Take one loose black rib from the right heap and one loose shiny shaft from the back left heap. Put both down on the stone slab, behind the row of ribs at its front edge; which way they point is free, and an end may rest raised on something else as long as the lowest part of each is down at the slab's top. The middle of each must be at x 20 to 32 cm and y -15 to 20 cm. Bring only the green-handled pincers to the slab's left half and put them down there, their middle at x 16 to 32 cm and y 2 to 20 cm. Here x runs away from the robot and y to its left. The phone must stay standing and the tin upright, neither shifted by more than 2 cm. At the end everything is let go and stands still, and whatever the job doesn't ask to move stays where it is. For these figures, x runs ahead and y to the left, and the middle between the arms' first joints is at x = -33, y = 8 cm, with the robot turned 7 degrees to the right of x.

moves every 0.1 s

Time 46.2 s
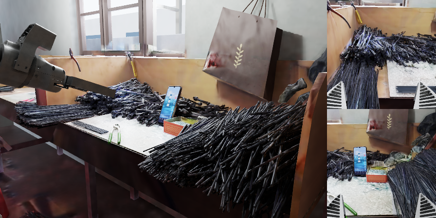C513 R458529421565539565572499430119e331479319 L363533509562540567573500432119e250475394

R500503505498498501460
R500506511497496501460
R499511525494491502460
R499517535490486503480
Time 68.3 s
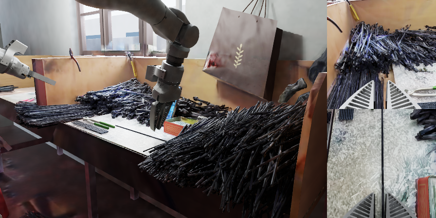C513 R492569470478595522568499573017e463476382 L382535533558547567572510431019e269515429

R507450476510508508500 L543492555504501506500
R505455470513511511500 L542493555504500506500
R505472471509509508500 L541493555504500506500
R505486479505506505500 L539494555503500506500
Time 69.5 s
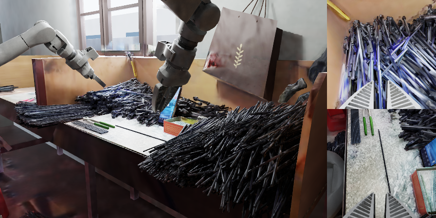C513 R493552460469586540577499563017e466469361 L422547595538563568560539430019e319503498

Re502491501 L514505536497497505500
R504493503 L511499523499498502500
L505498511
R498504497 L503498504
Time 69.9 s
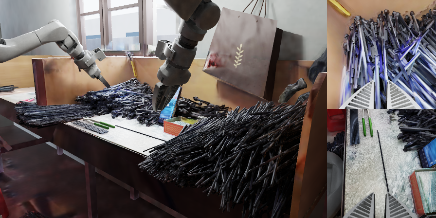C513 R494551461469586540577498563017e467468361 L425548602534566567560539431019e328495503

R499503498 L501497502
L501498501
L501498501
L501498501
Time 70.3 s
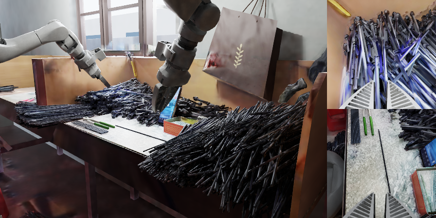C513 R494552461469586540577498563017e467467361 L425548602534566567560539431019e328495503

L500499501
hold
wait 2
L499501502
L499503503
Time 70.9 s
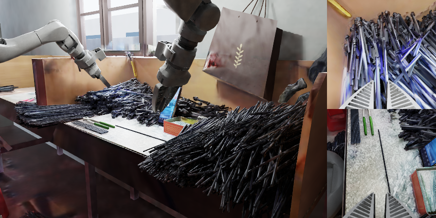C513 R494552460469586540577498563017e467467361 L425548603534566567560539431019e328495503

L499504504
L499504504500499500500
L499503504
L499503504
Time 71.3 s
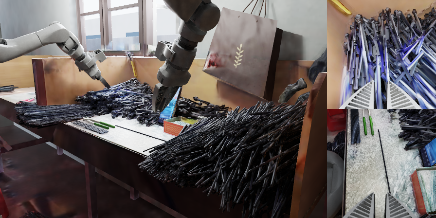C513 R494552460469586540577498563017e467467361 L425550604533566567561540431019e328495503

L499503504
L499503504
L499503504
L499503504
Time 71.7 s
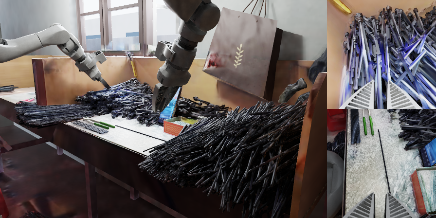C513 R494552460469586540577498563017e467467361 L424551605533566567561540431019e328495504

L499503503
L499503503
L499504503
L499504503
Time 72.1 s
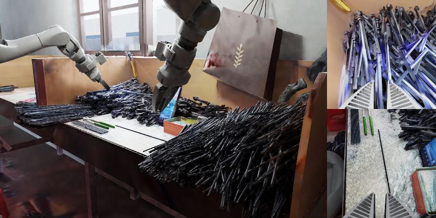C513 R494552461469586540577498563017e467467361 L424553606533566567561540431019e328495504

L499504503
L500504503
L500503503
L500502502
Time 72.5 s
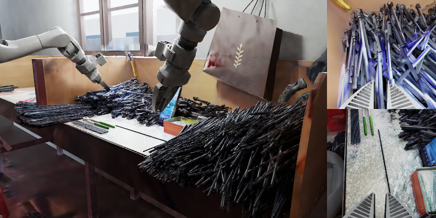C513 R494552461469586540577498563017e467467361 L424554607533566568561540431019e329495504

hold
L500501501
hold
hold
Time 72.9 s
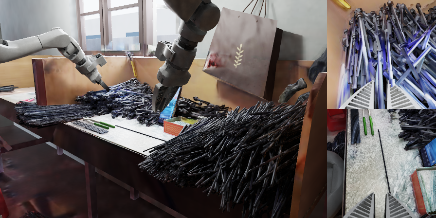C513 R494552461469586540577498563017e467467361 L424555608533566568561540431019e329495504

hold
hold
L500499500500499500481
L500499500500499500481
L500500500499500500493
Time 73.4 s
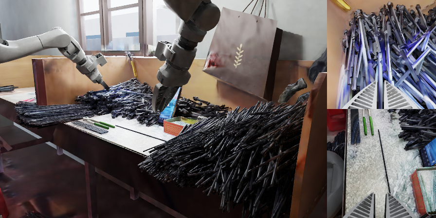C513 R494552461469586540577498563017e467467361 L425554607533566568561539432008e329495504

L499501501499500501493
L499500500500500501493
hold
hold
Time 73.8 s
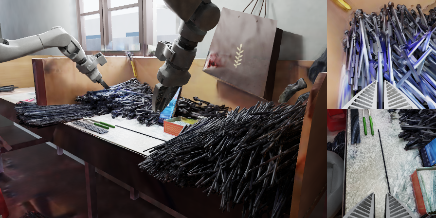C513 R494552461469586540577498563017e467467361 L424554608533566568561540432008e329494504

L500502499
hold
L499494497
L499487494
L501473483500502498493
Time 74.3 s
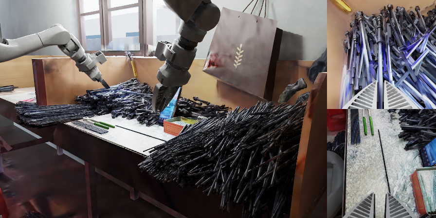C513 R494552461469586540577498563017e467467361 L424550605533566567561540431008e327495504

L502463473500505497493
L506472459499515494493
L511486448498524492493
L507498446497527494493
